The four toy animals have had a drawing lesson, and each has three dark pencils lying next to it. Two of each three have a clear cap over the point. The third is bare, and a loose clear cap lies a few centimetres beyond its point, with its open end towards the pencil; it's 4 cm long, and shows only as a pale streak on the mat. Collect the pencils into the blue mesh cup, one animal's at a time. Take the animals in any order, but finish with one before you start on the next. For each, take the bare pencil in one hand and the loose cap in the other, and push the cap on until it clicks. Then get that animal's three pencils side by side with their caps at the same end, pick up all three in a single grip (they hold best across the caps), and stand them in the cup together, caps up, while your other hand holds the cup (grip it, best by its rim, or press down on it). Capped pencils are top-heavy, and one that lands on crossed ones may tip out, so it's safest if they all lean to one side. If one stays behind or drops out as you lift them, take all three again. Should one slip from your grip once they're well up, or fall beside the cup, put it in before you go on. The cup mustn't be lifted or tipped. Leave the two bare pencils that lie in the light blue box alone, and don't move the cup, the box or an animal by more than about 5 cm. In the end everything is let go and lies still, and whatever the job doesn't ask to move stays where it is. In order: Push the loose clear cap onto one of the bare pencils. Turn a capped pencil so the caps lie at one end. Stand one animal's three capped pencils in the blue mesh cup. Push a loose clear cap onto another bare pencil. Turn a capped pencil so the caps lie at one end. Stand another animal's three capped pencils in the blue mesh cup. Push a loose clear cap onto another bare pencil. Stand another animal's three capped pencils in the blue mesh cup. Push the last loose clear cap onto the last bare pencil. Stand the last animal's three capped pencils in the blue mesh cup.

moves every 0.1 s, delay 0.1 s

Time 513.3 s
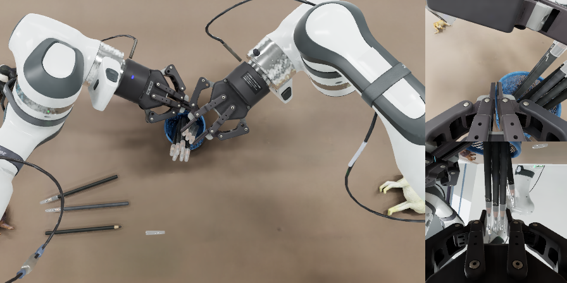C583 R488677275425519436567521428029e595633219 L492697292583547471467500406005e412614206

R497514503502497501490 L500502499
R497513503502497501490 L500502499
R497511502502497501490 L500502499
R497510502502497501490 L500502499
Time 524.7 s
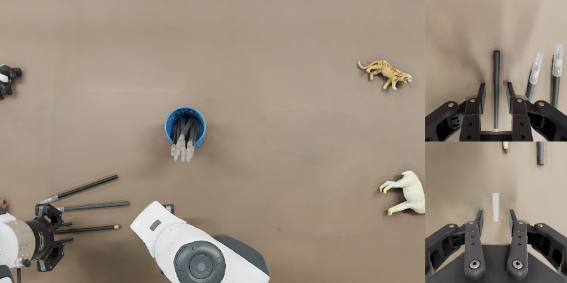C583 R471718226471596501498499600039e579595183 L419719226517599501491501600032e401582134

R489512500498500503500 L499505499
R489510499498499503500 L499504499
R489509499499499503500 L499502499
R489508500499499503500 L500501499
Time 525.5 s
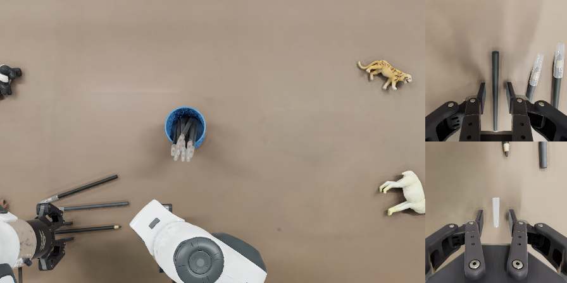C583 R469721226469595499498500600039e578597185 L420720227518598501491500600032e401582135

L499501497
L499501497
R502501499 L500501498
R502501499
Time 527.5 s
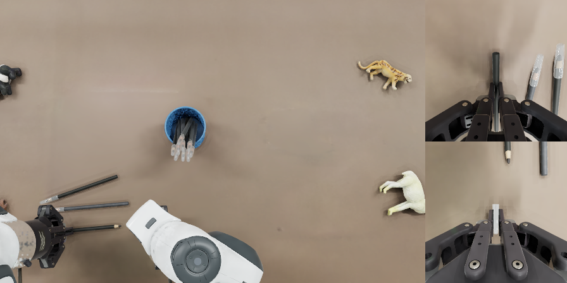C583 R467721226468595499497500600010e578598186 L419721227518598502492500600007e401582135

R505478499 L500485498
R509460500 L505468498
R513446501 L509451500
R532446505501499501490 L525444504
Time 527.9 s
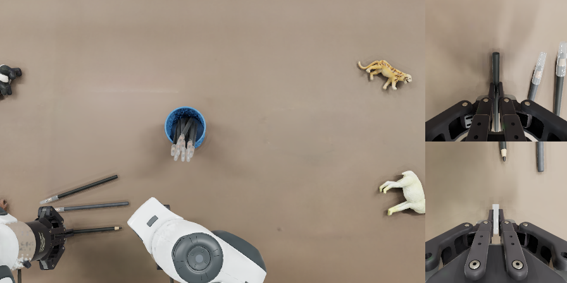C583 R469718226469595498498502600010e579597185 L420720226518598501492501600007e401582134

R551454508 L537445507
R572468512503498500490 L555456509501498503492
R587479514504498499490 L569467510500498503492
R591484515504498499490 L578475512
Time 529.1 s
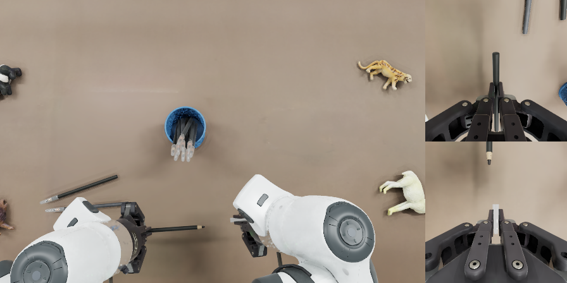C583 R514699235469595495492502600010e590582149 L468698229519598502494499600007e407582132

R486492501 L512499511
R488492504 L508498510
R489491505502502501490 L506498509
R490491505502502501490 L505498509
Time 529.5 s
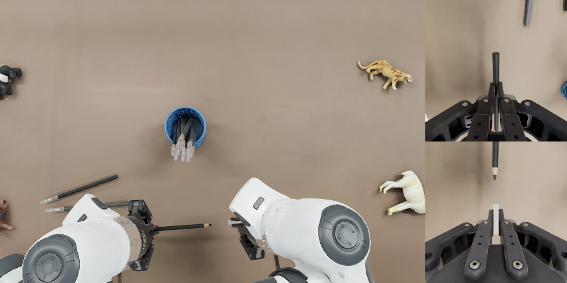C583 R513699234469595495490502600010e590582149 L471699230519598501494500600007e408582135

R490491505502502501490 L505498509
R491493504 L504499508
R494496503 L502500507
R497499501 L499501505
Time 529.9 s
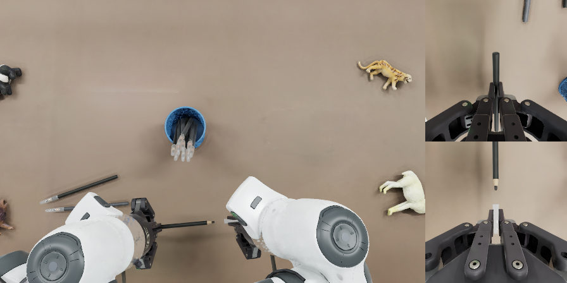C583 R511697235468595496492501600010e590582149 L472698231519598502492500600007e408582136

R500501501 L498501503
R502501501 L497500501
R502501501 L497499499
R502501501 L497498498
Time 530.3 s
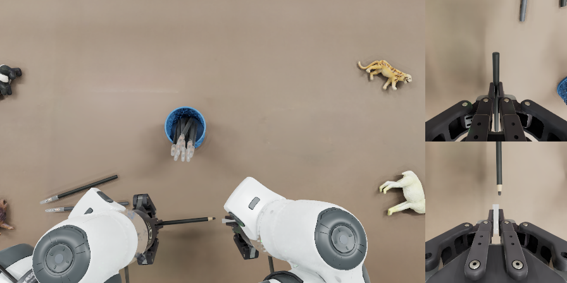C583 R509697235468595497492500600010e590582149 L473699233518598501491500600007e409582139

R502501501 L498498498
L498498498
L498498498
L498498499
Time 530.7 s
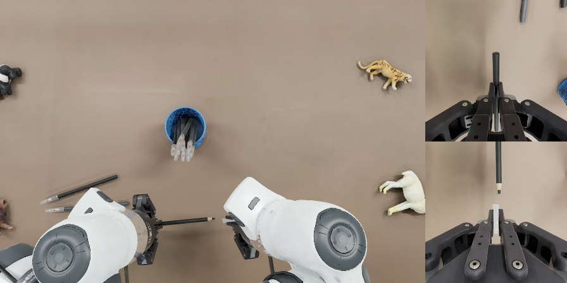C583 R510697235468595498492500600010e590582149 L473699232518598501491501600007e409582138

L499498499
L499498499
L499498499
L498498499
L498498499
L498498499
L499498499
L499499499
hold
L499501499
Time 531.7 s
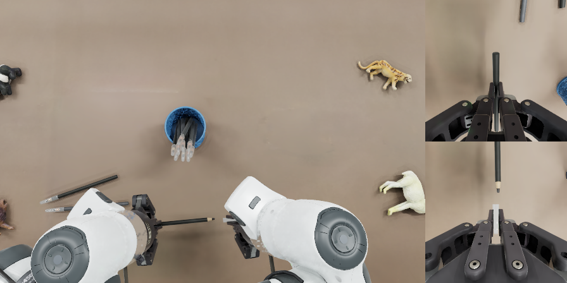C583 R510697235468595498492500600010e590582149 L473698232518598501491500600007e408582138

L499502499
L499502499
L499502499
L499502499
L501501499
L503499499
L506498499
L508497499
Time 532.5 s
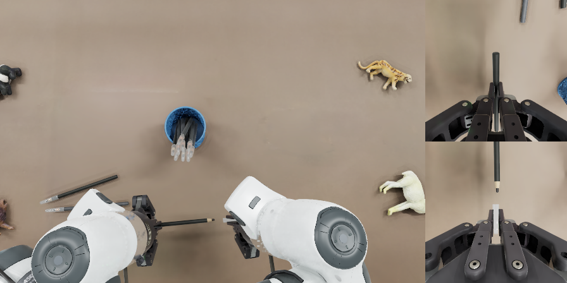C583 R510697235468595497492500600010e590582149 L473698232517598501492500600007e409582138

L508496499
L510496500
L511496502
L510496502
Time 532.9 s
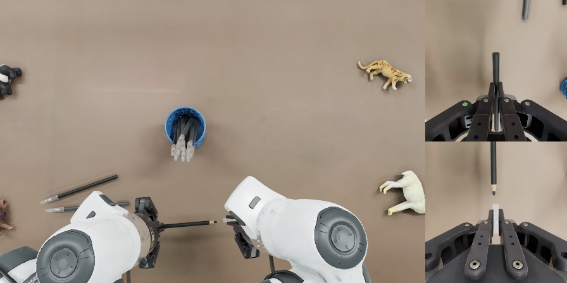C583 R510697235468595497492500600010e590582149 L474698231517599501492500600007e409582137

L509496503
L507496504
L507496504
L506496504
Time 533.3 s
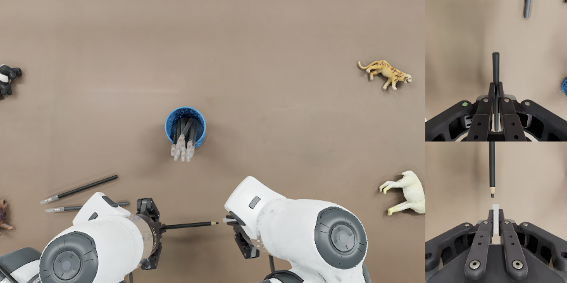C583 R510697235468595497492500600010e590582149 L475698231517599501492500600007e409582137

L506497504
L505499502
L504500501
L503502500
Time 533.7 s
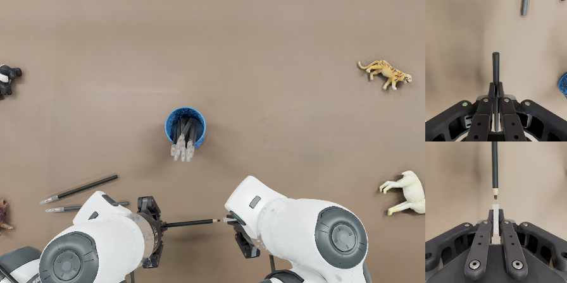C583 R510697236468595497492500600010e590582149 L475697232517598502491499600007e409582137

L503502500
L503502500
L503502500
L503502500
L503502501
L502502501
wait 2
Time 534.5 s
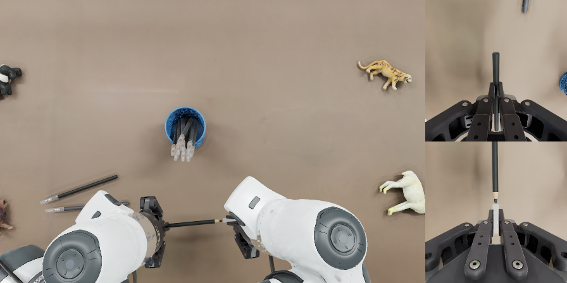C583 R510697235468595497492500600010e590582149 L477697232518598501492500600007e409582138

L498501500
L498501500
L498501500
L498501500
L498501500
L498501500
L498501500
L498501500
L499501500
L501501500
L504501500
L507501500
L507501500
L510501501
L512501501
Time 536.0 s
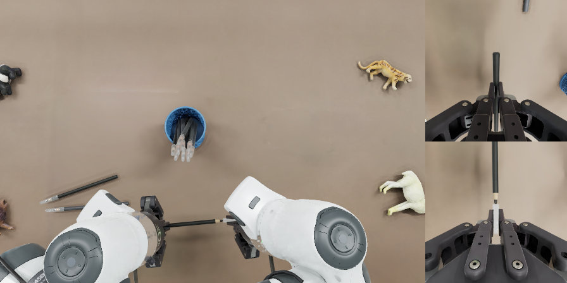C583 R510697235468595497492500600010e590582149 L477697232518598501491501600007e409582139

L513501501
L515501501
L515501502
L515501501
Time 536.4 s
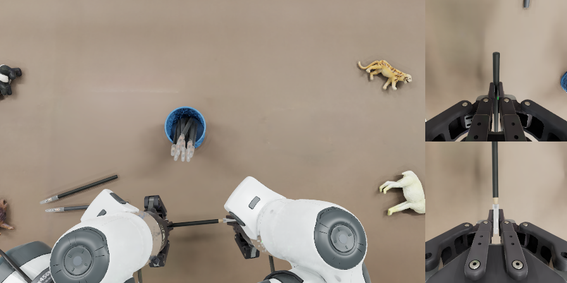C583 R510697235468595497492500600010e590582149 L478697232517598501491501600007e409582140

L515501501
L516501501
L515501501
L515501501
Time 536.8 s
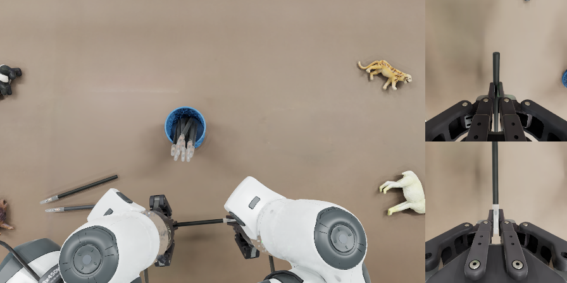C583 R510697235468595497492500600010e590582149 L481697232517599501491501600007e410582141

L516500501
L515500501
L516500501
L516500501
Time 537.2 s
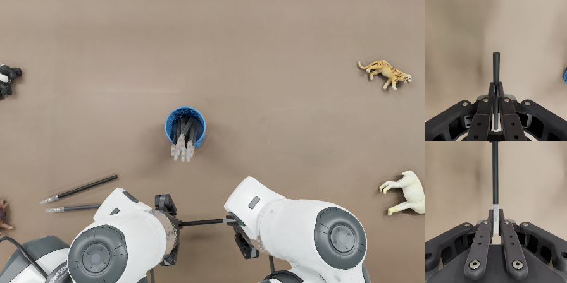C583 R510697235468595497492500600010e590582149 L483697232517599501491501600007e411582143

L516500501
L517500501
R498500499 L519500500
R498499499 L518500500
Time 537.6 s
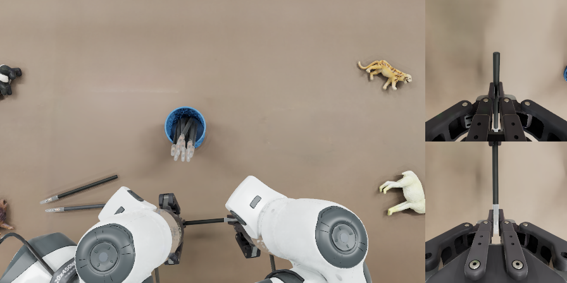C583 R511697236469595497493500600010e590582149 L485697233517599501491501600007e411582144

R497499498 L517500500
R496499498 L517499500
R496498498 L516499499
R496498498 L516499500
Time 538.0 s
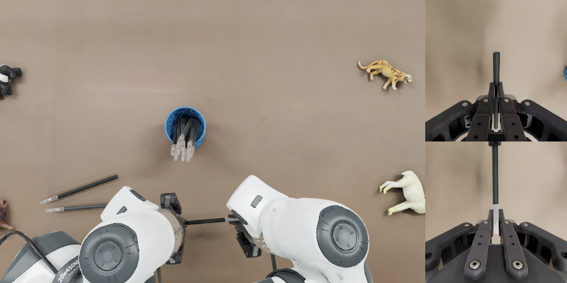C583 R511697236469595497493500600010e590582149 L485698233516599501491501600007e411582145

R496498498 L516499500
R496498498 L516499500
R496498498 L516498500
R496498498 L516498500
R496498498500500501530 L516498500
R496498498500500501530 L516498500
R496498498500500501530 L516498500
R499500499500499500520 L515498500
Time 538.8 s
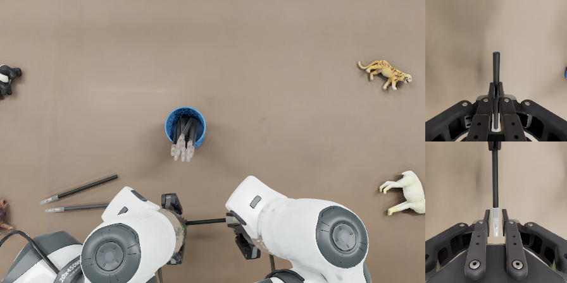C583 R510697235468595497493501600020e590582149 L486698233516599501491501600007e411582145

R504502501500500500508 L510498501
R505502502 L504499501
R506502502
R505502501 L498499501
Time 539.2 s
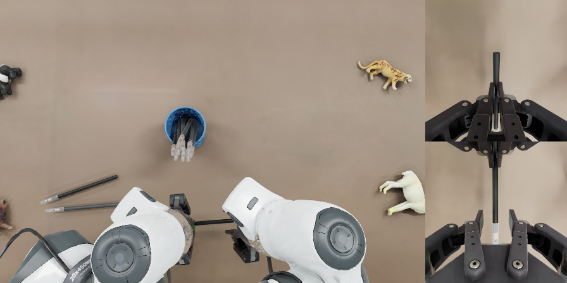C583 R509696235467594497492500600040e590582149 L490698233517598501492500600007e412582147

R504503500 L498499500
R503503499 L498499500
R501502498 L498499500
L498499500
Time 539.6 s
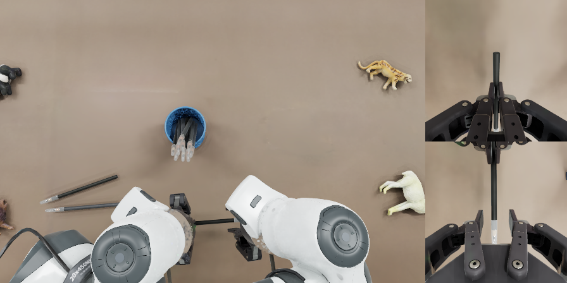C583 R510697236467595497492500600040e590582149 L490698233517598501492500600007e412582147

R508499500 L498499500
R516497501 L498499500
R532488502 L491500500
R545478502 L484500500
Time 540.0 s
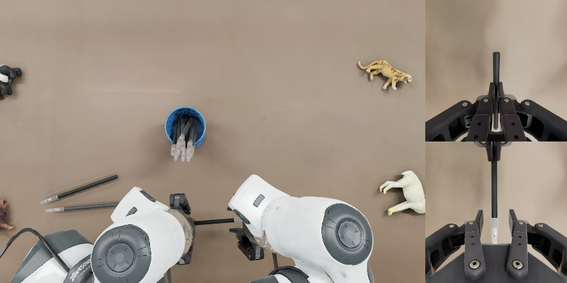C583 R512697236466594496492501600040e590582148 L490698233517598501492500600007e412582147

R556475501 L481500499
R562476500502501497500 L479501497
R559489498502501496500 L480500494
R555501496502501497500 L481498493
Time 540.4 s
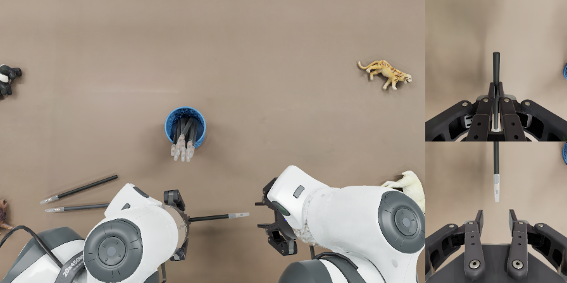C583 R527692238466594495492502600040e591582142 L487698234517599501490501599007e412582147

R538510495501501497500 L481497493502506500492
R524515494 L480496494502510500492
R511510496 L473498499503526502492
R505505498 L467500504504539504492
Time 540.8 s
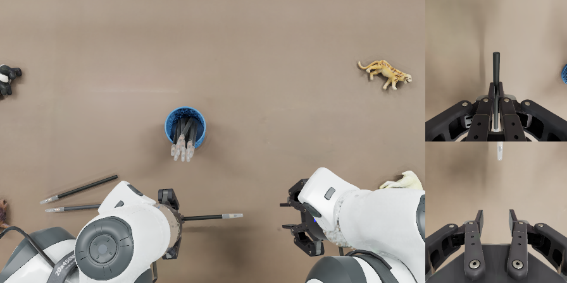C583 R537694238467594495492502600040e592582137 L484699235516599501493500600007e411582146

R503501500 L460502508505552506492
R502500501 L455503512506559508492
R502500501 L454504513505563508492
R502500501 L456505514503565509492
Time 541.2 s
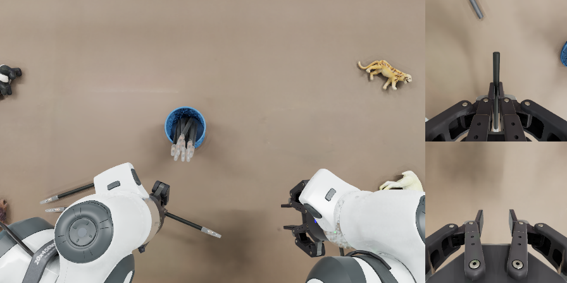C583 R538695237468595495492502600040e592582137 L475699239513599500538495592007e410582147

R502500500 L458506516502565509492
R502500500 L460507518500566509492
R502500499 L462508520498566508492
R503499500 L462509521496566507492
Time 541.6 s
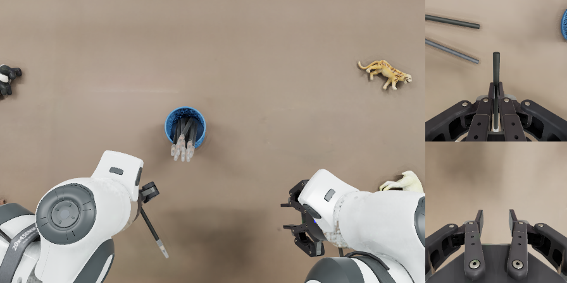C583 R538696237468595496492502600040e592582137 L460701244503600499591497541007e409582149

R503499500 L462509522494566507492
R503499500 L462509523493566508492
R502499500 L462508523492566507492
L463508523490566507492
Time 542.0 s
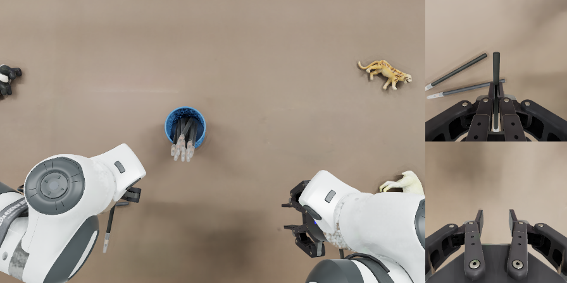C583 R538695237469595497493501600040e591582137 L448703250495600497596504474007e408583155

L463508522489565506492
L464508521488563506492
L470511518489553505492
L475513515491544505492
